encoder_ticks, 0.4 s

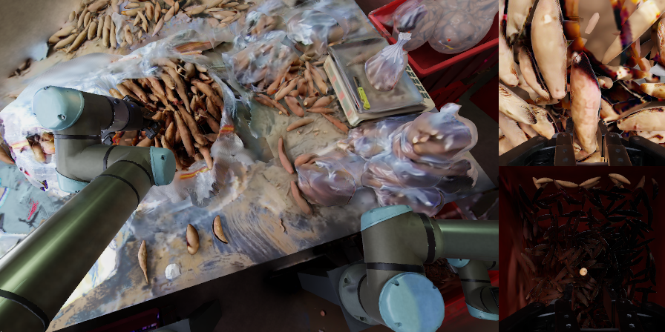R joints -21 -16 104 -179 -91 -24, -62 -817 401, 0 0 -100, 100 7 0, 36. L joints 70 -76 113 -159 -97 50, 636 161 951, 45 -30 -84, 87 37 34, 27. Camera 161 -3 1536, 38 -10 -92, -28 -96 -1
1806,1870,3236,6,1018,1769,36,2839,1184,3330,238,941,2615,27

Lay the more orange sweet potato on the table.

1806,1828,3265,19,1018,1770,50,2834,1175,3317,260,944,2611,0
